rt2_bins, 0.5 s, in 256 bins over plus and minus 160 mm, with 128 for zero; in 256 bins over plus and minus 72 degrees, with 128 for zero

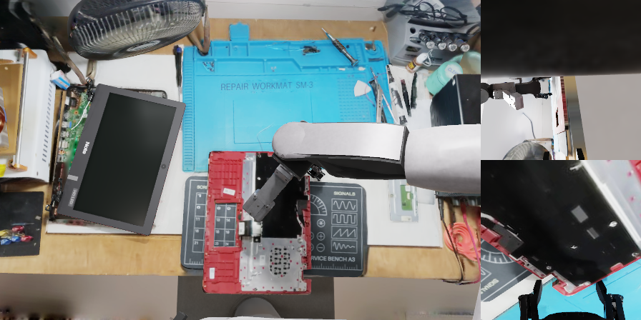R 373 -70 20, 17 -14 -98, 67 74 1, 70. L 47 168 24, 84 -53 -11, -9 5 -99, 36. Camera 163 52 987, 21 1 -98, 2 -100 0

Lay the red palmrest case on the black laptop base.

0 128 128 129 128 128 128 0 128 128 128 128 128 128 128
